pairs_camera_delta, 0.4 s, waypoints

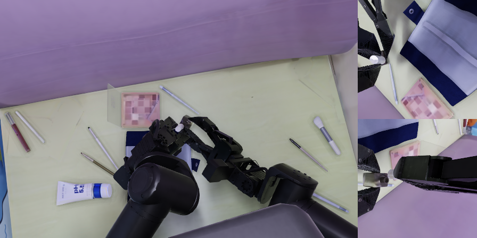R 29 14 1064, -63 -56 53, 45 -83 -35, 26. L 0 25 1021, 25 -18 95, -69 -72 5, 15. Camera 1127, 0 -19 -98

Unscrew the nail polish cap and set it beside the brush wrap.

R: position x=-7 y=-12 z=+12 rotation rx=-6.0 ry=-3.9 rz=+1.9 grip=-26 | L: position x=-19 y=-12 z=+35 rotation rx=-5.4 ry=-6.4 rz=+16.3 grip=-15
